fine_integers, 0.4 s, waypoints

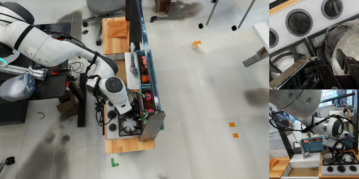R 672 -334 194, 3 11 -99, 36 92 11, 32. Camera 717 -680 1100, 4 44 -90, 100 -7 1
67169,-33408,19354,5793,30728,1805,3198

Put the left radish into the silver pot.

68648,-33560,26668,4423,29821,1287,3157
